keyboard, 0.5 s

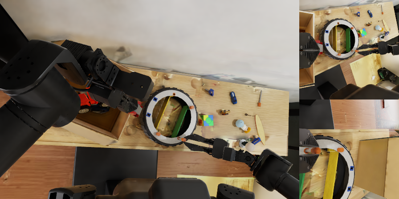R 428 873 -117, -69 70 17, 24 0 97, 15. L 120 600 28, 52 82 -24, -42 0 -91, 0. Camera 1019, 28 96 7, 96 -28 0

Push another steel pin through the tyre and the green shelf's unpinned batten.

R> f10 x3
